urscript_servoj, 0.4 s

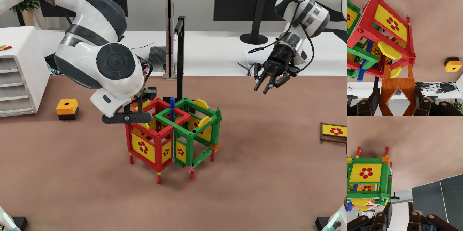R joints 25 17 -23 -111 42 79 32, 407 -317 273, -64 54 -55, -65 -76 1, 26. L joints 57 21 -141 -140 65 107 63, 254 114 330, 70 3 -71, -5 100 -1, 56. Camera -502 0 817, 81 -1 -59, 0 -100 1
servoj([0.4449, 0.2882, -0.3939, -1.9312, 0.7359, 1.3726, 0.5538]) # right
rq_move(176) # right
servoj([0.9974, 0.3729, -2.4550, -2.4513, 1.1331, 1.8726, 1.0942]) # left
rq_move(88) # left

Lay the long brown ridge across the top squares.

servoj([0.4066, 0.2451, -0.4330, -1.9825, 0.6196, 1.3743, 0.4115]) # right
rq_move(178) # right
rq_move(208) # left
